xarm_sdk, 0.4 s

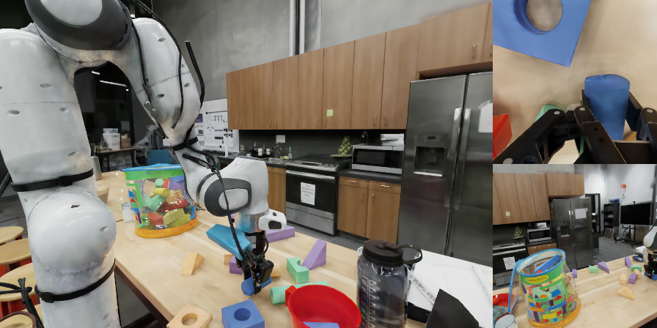R 319 -175 38, -1 2 -100, 35 94 1, 37. Camera -178 -470 452, 85 51 -15, 51 -86 -3
arm.set_servo_cartesian([319.4, -175.2, 38.4, 179.2, -0.6, 159.7])
arm.set_gripper_position(356)

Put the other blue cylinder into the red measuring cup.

arm.set_servo_cartesian([300.7, -273.4, 131.0, 179.9, -0.3, 131.4])
arm.set_gripper_position(5)
